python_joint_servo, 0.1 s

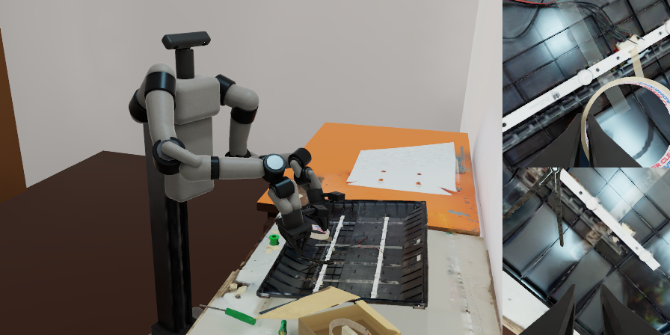R joints -41 23 -51 -91 -5 65 -53, 546 -57 128, 9 20 -98, 92 -39 1, 21. L joints 23 17 8 -136 0 78 -22, 448 230 56, 50 -17 -85, -11 -99 13, 5. Torso joints 680. Base. Camera 1286 -1093 839, -62 70 -34, 75 66 0
right.servo_j([-0.720, 0.404, -0.890, -1.593, -0.080, 1.139, -0.919])
right.gripper.move(0.021)
left.servo_j([0.408, 0.291, 0.142, -2.366, 0.007, 1.366, -0.389])
left.gripper.move(0.005)
torso.move(0.680)
base.move(0.000, 0.000, 0.000)

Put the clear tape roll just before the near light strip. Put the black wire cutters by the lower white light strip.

right.servo_j([-0.721, 0.403, -0.890, -1.595, -0.077, 1.139, -0.923])
left.servo_j([0.419, 0.291, 0.137, -2.350, 0.002, 1.344, -0.384])
left.gripper.move(0.021)
